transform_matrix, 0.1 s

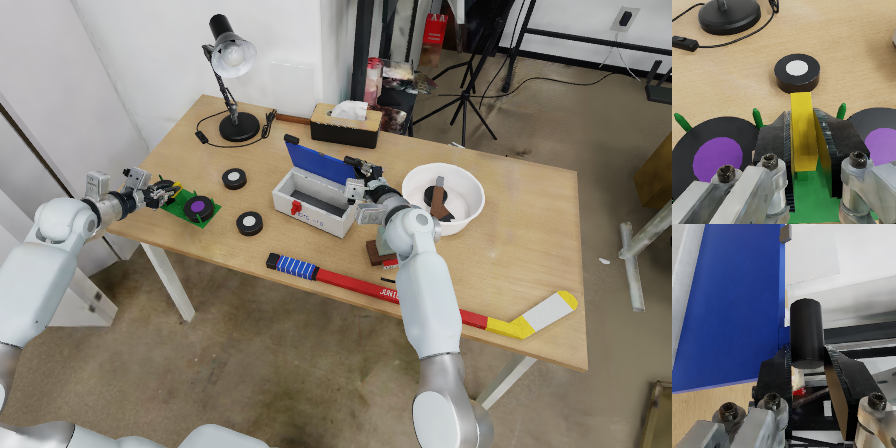R 767 -24 225, 79 57 -23, 33 -7 94, 20. L 608 432 164, 85 -17 -50, -20 -98 -2, 12. Camera 30 -184 952, 58 17 -79, 28 -96 0
right matrix: -0.518 0.327 0.790 0.767 0.821 -0.070 0.567 -0.024 0.241 0.942 -0.232 0.225; gripper: 0.020
left matrix: 0.483 -0.203 0.851 0.608 -0.114 -0.979 -0.169 0.432 0.868 -0.016 -0.496 0.164; gripper: 0.012

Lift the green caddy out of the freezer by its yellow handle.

right gripper: 0.000
left matrix: 0.500 -0.202 0.842 0.606 -0.116 -0.979 -0.166 0.442 0.858 -0.015 -0.513 0.132; gripper: 0.000
